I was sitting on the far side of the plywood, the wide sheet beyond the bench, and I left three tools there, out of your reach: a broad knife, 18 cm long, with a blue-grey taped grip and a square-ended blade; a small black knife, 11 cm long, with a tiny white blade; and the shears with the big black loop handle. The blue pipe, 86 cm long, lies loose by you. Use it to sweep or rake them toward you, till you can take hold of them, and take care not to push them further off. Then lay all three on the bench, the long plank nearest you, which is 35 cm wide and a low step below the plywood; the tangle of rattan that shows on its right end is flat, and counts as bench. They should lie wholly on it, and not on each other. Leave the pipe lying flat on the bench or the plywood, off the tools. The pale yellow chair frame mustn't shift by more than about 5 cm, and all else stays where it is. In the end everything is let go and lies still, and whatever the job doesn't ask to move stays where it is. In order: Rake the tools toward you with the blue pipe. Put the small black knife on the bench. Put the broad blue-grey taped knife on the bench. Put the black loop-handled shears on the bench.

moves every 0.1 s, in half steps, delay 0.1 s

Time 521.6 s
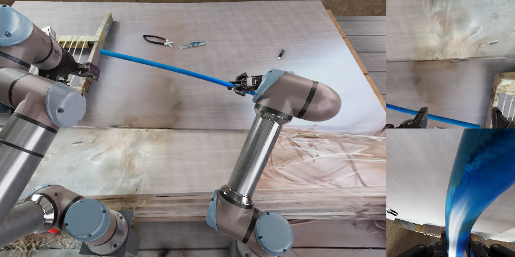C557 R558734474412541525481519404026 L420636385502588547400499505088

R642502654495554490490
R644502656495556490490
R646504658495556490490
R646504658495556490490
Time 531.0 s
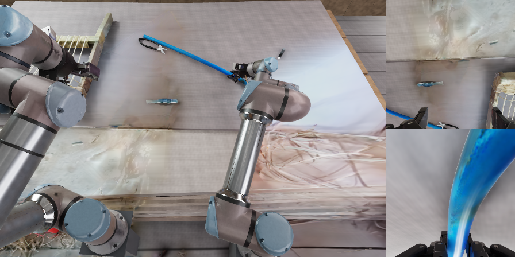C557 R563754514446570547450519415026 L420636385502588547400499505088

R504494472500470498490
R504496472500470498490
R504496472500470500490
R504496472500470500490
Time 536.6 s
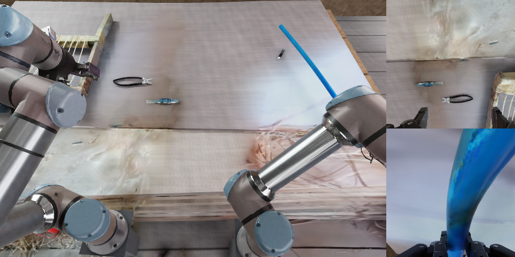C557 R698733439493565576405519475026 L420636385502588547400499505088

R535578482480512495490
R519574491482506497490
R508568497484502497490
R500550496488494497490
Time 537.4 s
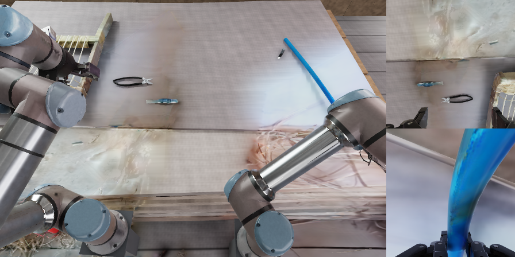C557 R703747435496573568405519474026 L420636385502588547400499505088

R491502487498470500490
R491500487498468500490
R493498487498468500490
R493498487498468498490
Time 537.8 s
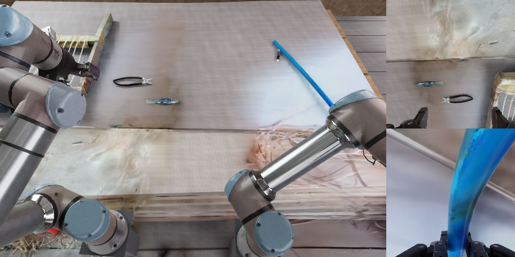C557 R702748433488574566410519462026 L420636385502588547400499505088

R493496487498468498490
R491496487498468498490
R491496487498468498490
R491496487498468498490
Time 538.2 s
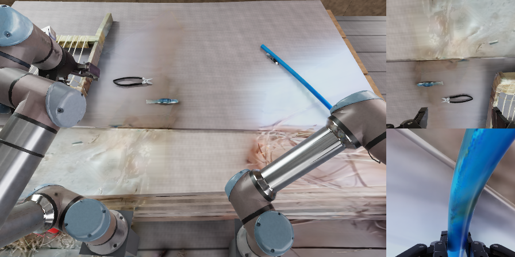C557 R701748431479575563416519450026 L420636385502588547400499505088

R491496487498468498490
R491498487498466498490
R491500487498466498490
R491500485498466498490
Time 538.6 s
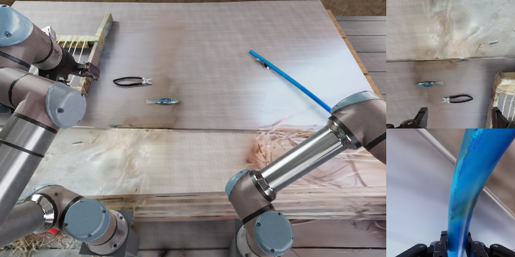C557 R700747430472575559423519439026 L420636385502588547400499505088

R491500485498468498490
R491500485498468498490
R491500485498468498490
R491500485498468498490
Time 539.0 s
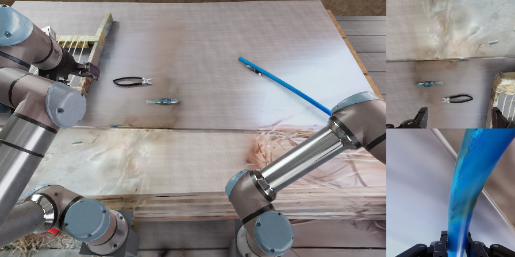C557 R699747428464576554432519429026 L420636385502588547400499505088

R491500487498468500490
R491500487498468500490
R491500487498468500490
R491500487498468498490
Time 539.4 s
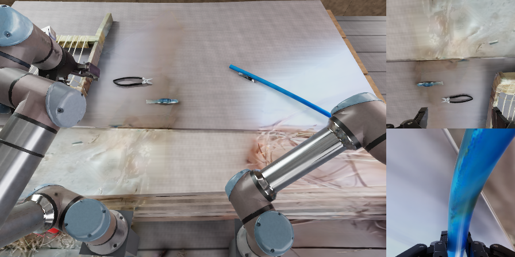C557 R698747426458577549442519420026 L420636385502588547400499505088

R491500487500470498490
R493500491500476498490
R494500494500482500490
R496500496500488500490
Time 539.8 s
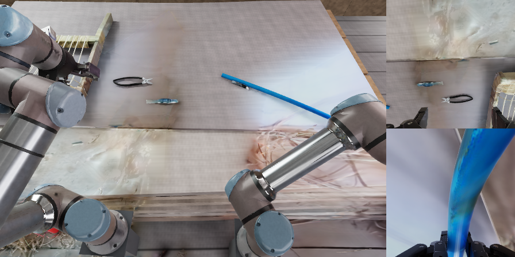C557 R697747425453577543453519414026 L420636385502588547400499505088

R496500498500492500490
hold
hold
hold
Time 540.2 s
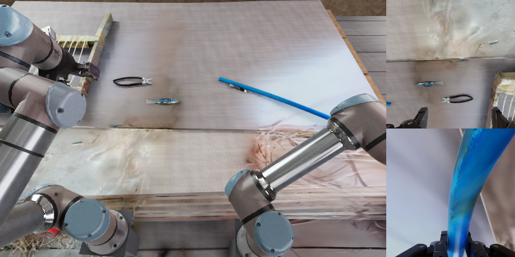C557 R697747424451577541456519412026 L420636385502588547400499505088

hold
hold
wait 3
R497500510498502500490
R491500517
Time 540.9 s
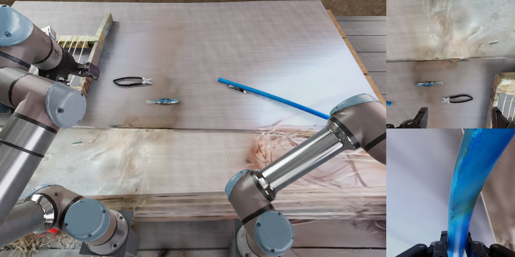C557 R696747424451577541457519412026 L420636385502588547400499505088

R477498541494504504490
R466498562490504505490
R454496583485504507490
R443496598483506509490
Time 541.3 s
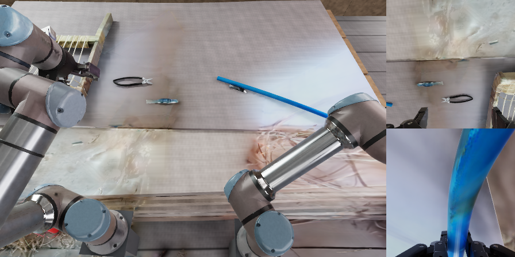C557 R694747429451577540455517412026 L420636385502588547400499505088

R439494608481506511490
R434494612481506511490
R437496610481506511490
R439498606483506509490
